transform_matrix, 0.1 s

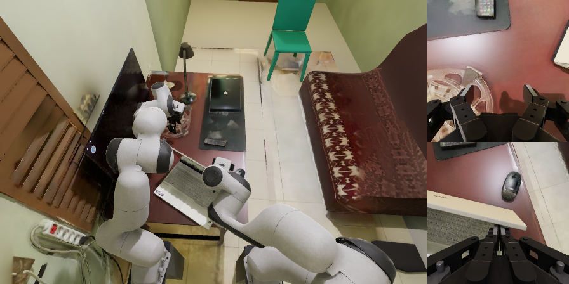R 297 -58 241, 36 -11 -93, -29 -96 0, 2. L 678 220 152, -3 -15 -99, -99 16 0, 70. Camera -135 -46 1211, 56 3 -83, 5 -100 -1
right matrix: 0.888 -0.291 0.356 0.297 -0.269 -0.957 -0.110 -0.058 0.372 0.002 -0.928 0.241; gripper: 0.002
left matrix: -0.155 -0.988 -0.025 0.678 -0.976 0.157 -0.154 0.220 0.156 0.001 -0.988 0.152; gripper: 0.070

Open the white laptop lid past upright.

right matrix: 0.924 -0.283 0.257 0.326 -0.273 -0.959 -0.075 -0.075 0.268 -0.001 -0.964 0.248
left matrix: -0.154 -0.988 -0.026 0.677 -0.976 0.156 -0.154 0.220 0.156 0.001 -0.988 0.152
